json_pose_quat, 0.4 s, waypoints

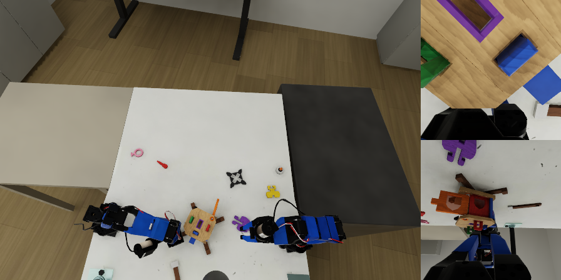R -25 -129 146, -8 74 -66, -99 -11 0, 15. L -42 79 13, 0 0 -100, -91 -42 0, 14. Camera -90 -19 824, 47 2 -88, 8 -100 2
{"right": {"position": [-0.025, -0.129, 0.146], "rotation": [0.276, -0.679, 0.608, 0.305], "gripper": 0.015}, "left": {"position": [-0.042, 0.079, 0.013], "rotation": [0.002, -0.843, 0.538, 0.000], "gripper": 0.014}}

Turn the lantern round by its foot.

{"right": {"position": [-0.025, -0.128, 0.147], "rotation": [0.278, -0.678, 0.608, 0.307]}, "left": {"position": [-0.059, 0.066, 0.013], "rotation": [0.002, -0.900, 0.437, 0.000], "gripper": 0.000}}
